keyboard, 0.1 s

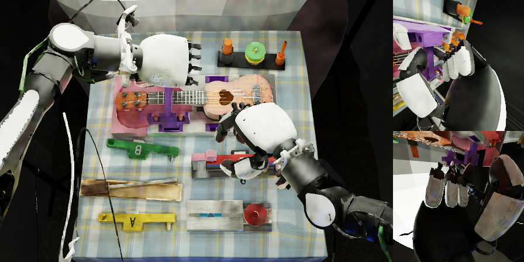R 30 764 241, -87 49 -11, 17 9 -98, 34, tips 41 104 71, 45 48 83, 26 79 3, 39 82 -12, 57 74 -22. L -80 778 402, 4 100 0, 100 -4 2, 13, tips 24 -92 78, 24 -56 82, 19 -76 14, 35 -76 4, 52 -75 -7. Camera 869, -3 94 34, 100 3 0

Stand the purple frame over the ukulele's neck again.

R> x3 L> f2 x13
